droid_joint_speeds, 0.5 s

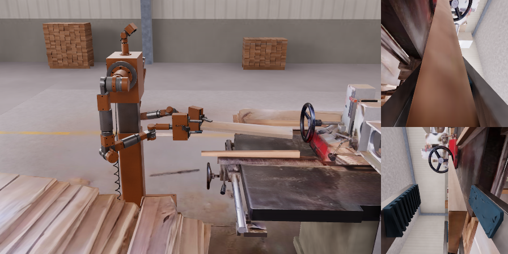R joints 89 -90 -128 -98 96 -43 -9, 436 -166 141, 100 -8 2, 2 1 -100, 56. L joints -79 -110 128 -104 -13 20 -56, 503 -56 124, 74 -67 0, 1 1 100, 21. Torso joints 187. Base. Camera 354 -2085 841, 1 94 -34, 100 -1 0

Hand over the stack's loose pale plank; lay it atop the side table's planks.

[-0.32, -0.05, 0.17, -0.32, -0.06, -0.36, -0.14, 0.36, -0.03, 0.33, -0.18, -0.33, -0.14, 0.11, -0.17, 1.00, 0.000, 0.000, 0.000, -0.002]
